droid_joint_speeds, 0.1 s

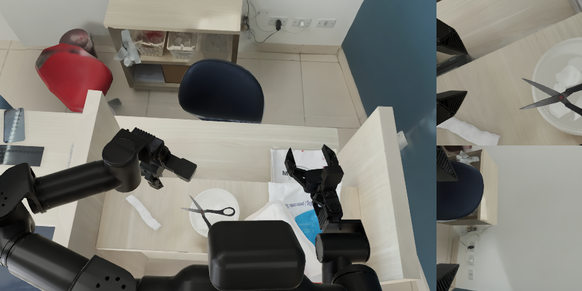R joints 21 -7 -4 -137 -9 34 8, 480 -214 403, 96 17 -24, 17 -99 -3, 103. L joints -85 68 -95 -132 -3 39 -75, 368 224 354, 1 -5 -100, -91 41 -3, 52. Camera -2 58 1432, 41 0 -91, 5 -100 2

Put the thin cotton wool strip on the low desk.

[0.00, 0.00, 0.00, 0.00, 0.00, 0.00, 0.00, 0.00, 0.08, 0.75, -0.24, -0.38, -0.52, -1.12, 0.01, 0.51]
